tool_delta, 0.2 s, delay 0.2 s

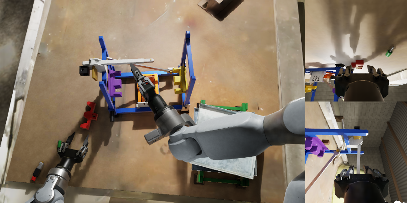R -64 845 399, -54 4 84, -4 -100 2, 31. L -280 1115 239, 18 50 85, -98 1 21, 53. Camera 1149, 0 95 32, 100 0 0

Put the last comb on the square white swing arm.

R500500500500500500499 L500501514499500501501
